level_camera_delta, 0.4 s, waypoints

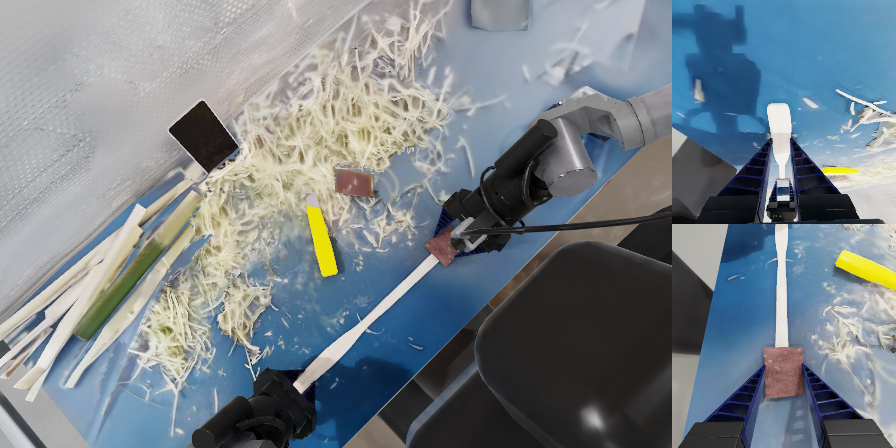R 199 965 131, -46 78 -42, -69 -1 73, 51. L -64 966 -114, 28 92 26, -69 0 73, 26. Camera 979, -1 98 17, 100 1 0

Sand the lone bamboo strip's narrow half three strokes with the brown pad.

R503496505501500498460 L500500500500500500474
